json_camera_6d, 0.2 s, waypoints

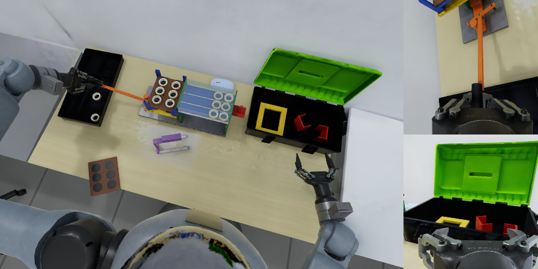R 403 68 852, -2 -84 55, 100 -2 1, 103. L -425 -209 926, 38 -15 91, -36 89 29, 20. Camera 948, 0 -31 -95
{"right": {"position": [0.403, 0.068, 0.852], "rotation": [-0.005, -0.546, -0.838, 1.000, -0.021, 0.008], "gripper": 0.103}, "left": {"position": [-0.425, -0.209, 0.926], "rotation": [0.854, 0.437, -0.283, -0.358, 0.887, 0.291], "gripper": 0.020}}

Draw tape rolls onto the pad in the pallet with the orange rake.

{"right": {"position": [0.403, 0.068, 0.852], "rotation": [-0.005, -0.546, -0.838, 1.000, -0.021, 0.008], "gripper": 0.103}, "left": {"position": [-0.452, -0.216, 0.929], "rotation": [0.855, 0.434, -0.283, -0.355, 0.889, 0.289], "gripper": 0.000}}
